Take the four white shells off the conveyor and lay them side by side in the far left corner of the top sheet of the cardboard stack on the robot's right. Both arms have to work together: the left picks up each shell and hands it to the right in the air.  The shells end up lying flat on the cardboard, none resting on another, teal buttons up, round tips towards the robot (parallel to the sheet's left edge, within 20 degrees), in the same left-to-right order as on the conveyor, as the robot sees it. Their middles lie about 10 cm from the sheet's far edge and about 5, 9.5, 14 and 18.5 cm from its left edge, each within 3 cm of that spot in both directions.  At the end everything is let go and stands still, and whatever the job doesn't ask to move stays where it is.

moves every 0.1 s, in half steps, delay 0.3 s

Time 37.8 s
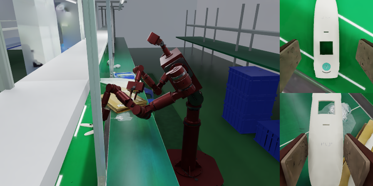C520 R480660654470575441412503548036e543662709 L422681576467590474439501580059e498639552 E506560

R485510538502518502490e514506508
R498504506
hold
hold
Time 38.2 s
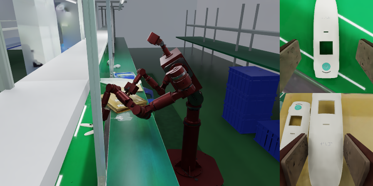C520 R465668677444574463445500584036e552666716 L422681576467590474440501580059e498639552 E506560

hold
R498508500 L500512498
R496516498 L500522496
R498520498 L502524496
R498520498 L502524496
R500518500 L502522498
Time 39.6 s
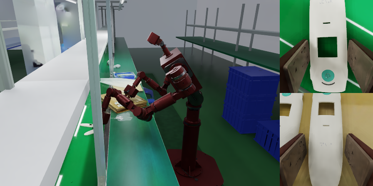C520 R464674677444575464446500584044e556668717 L422688576466590474440501580039e499641550 E506560

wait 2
R500494500 L500496500
R500490500 L500492500
R500482500 L500486500
R500476500 L500480500
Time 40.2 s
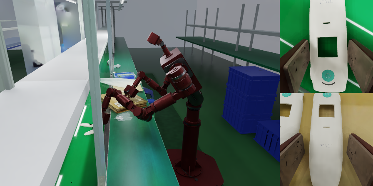C520 R464674677444575464446500584045e555668717 L422688576466590474440501580039e499641550 E506560

R500476500 L500478500
R500476500 L500480500
R498474500500500502511 L500480500
R498474500500500502511 L500478500
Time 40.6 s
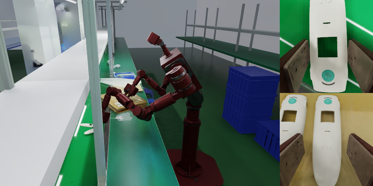C520 R464671677445575464445500584045e553667716 L422686576467590474440501580039e498640550 E506560

R500474500 L500478502
R500474500 L500480500e488486492
R500486500 L500488500e490488490
L498496498
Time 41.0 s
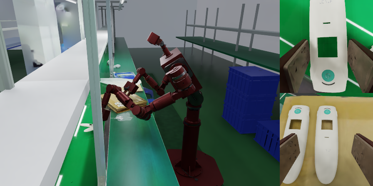C520 R464665677444575464445499584056e549665715 L422681575467590473439501580039e497638550 E506560

hold
hold
hold
L498494508502506500490e498498498
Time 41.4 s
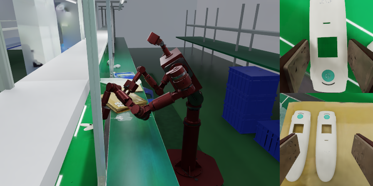C520 R464662677444575464445499584056e547665714 L422679576467591474440501580039e496636548 E506560

L489482528502518502490e494492494
L483464556504536508490e488482490
L482448586504554512490e482476484
L494442606502568512490e478468484
L512438624498582514490e476462480
L537442633494592514490e476458476
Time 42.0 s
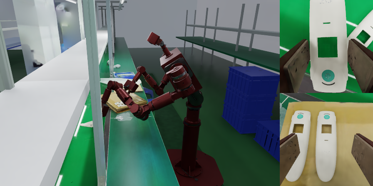C520 R464662677444575464445499584056e547665714 L420674585459590483457497590039e494634547 E506560

L567454633492598512490e476456476
L600470626490600512490e477452472
L628492609488600510490e479450472
L648512581484598506490e481452474
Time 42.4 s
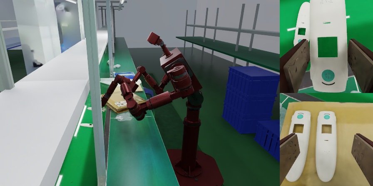C520 R464662677444575464445499584056e547665714 L425661612449585512522499598039e489626542 E506560

L663526555484594502490e484454476
L661534527486584496490e486458476
L656538503488574494490e488460478
L640536485490564492490e492466480
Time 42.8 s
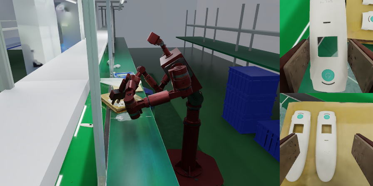C520 R464662677444575464445499584056e547665714 L454661634465586538583509555039e485616537 E506560

L614530476492550492490e494472484
L584520478494534494490e496480490
L548510485496520496490e498488494
L518504494498508498490e498494498
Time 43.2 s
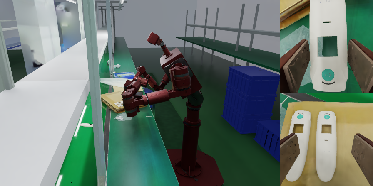C520 R464662677444575464445499584056e547665714 L486669634492590543600507503039e482608532 E506560

hold
hold
hold
hold
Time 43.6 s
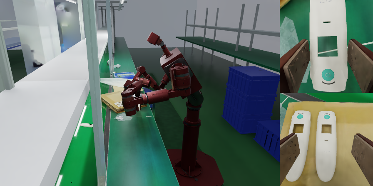C520 R464662677444575464445499584056e547664714 L495671631500591541599505490039e482606531 E506560

R506500488500492498500e496498498
R527502457500474496500e494496490
R552502421502454494500e492492480
R576498399502436494500e491488472
R592492396498426498500e491488470
R598486404496424500500e493488472
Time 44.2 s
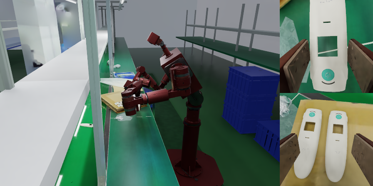C520 R468663671451576458435500576056e546664713 L495671632500591541599505490039e482606531 E506560

R596480418496430502500e491486472
R579480441496444504500e492488476
R549488469496466502500e496494486
R516496488498488500500e498498496
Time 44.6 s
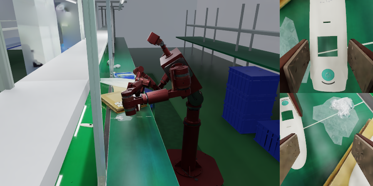C520 R487661650481576438405501530056e544661707 L495671632500591541599505490039e482606531 E506560

hold
hold
hold
hold
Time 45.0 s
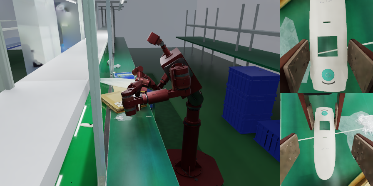C520 R496659643494575434400500509056e543660704 L495671632500591541599505490039e482606531 E506560

L500488500
L498476500502500502490
L498472502502502504490
L498472502
L498472502500502504490e500504504
Re492502514 L498472502e502508504
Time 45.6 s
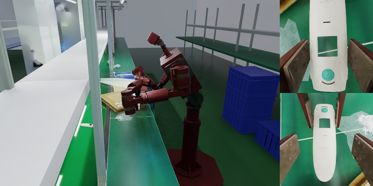C520 R496659643494575434400500509056e543660704 L495668632499591542599506490039e481604531 E506560

Re492504516 L500476502
L500476500
L500484500
L500494500
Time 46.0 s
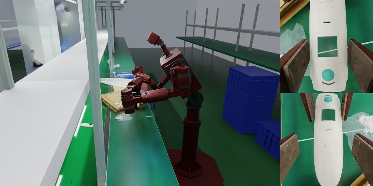C520 R496659643494575434400500509056e543660705 L494662632498591542599508489039e481603532 E506560

Le502512500
R500500500500500500460 Le502514498
R500500500500500500460
R502500500500500500464
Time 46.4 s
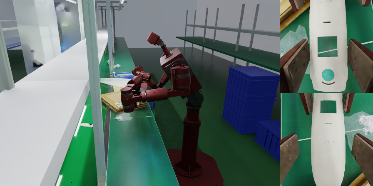C520 R496659643494575434400500509056e543660706 L494659632497591542599508489039e481601532 E506560

R502500500500500500465
R500500500500500500465
R500494500 L500490500502500500520
R500488500 L500480500502500502520
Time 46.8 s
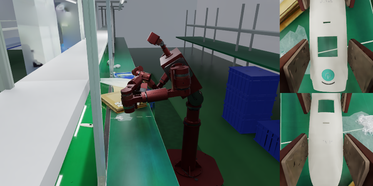C520 R496659643494575434400500509036e542660706 L495659632498591542599508488039e481602532 E506560

R500486500 L500476500500500502513
R500486500 L500474500
R500486500 L500472500
R500486500 L500474500e500504506
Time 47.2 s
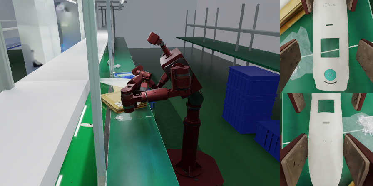C520 R496657643494575434400500509036e541660705 L494656632497590543599508490059e481602532 E506560

R500486500 L500476500e500508508
R500484500 L502476500
R500490500e488498506 L502484500
Re494500510 L500496500
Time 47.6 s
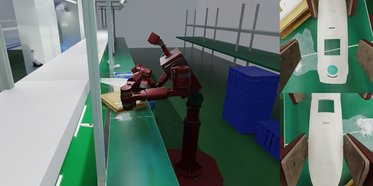C520 R496654643494575434400500509036e539658704 L494650632496590542599509490059e480599533 E506560

hold
hold
hold
R472510515500516498490e504506510
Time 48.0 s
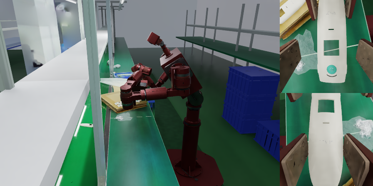C520 R496653643494575434400500509036e538658705 L494648632497590543599508490059e480599534 E506560

R405534562498556496490e517520532
R341560631498596496490e535532555
R326570694502614498490e543536565
R363562711506602504490e541530559
R419540658506566506490e531520541
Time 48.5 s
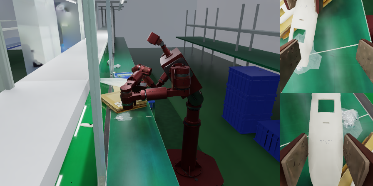C520 R482657652476574437407502537036e540660709 L494648632496590543599509490059e480599533 E506560

R473516567504524502490e512508516
R496502512
hold
hold
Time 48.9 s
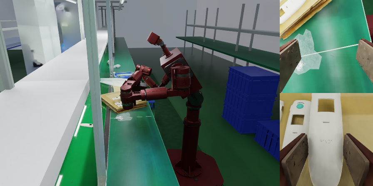C520 R458668688444575465446499584036e547666719 L494648632497590543599509490059e480599534 E506560

hold
L492506502500494498500e500498500
L468524503496480492500e498494502
L436548503492460484500e498486504
L402568498490442482500e498480504
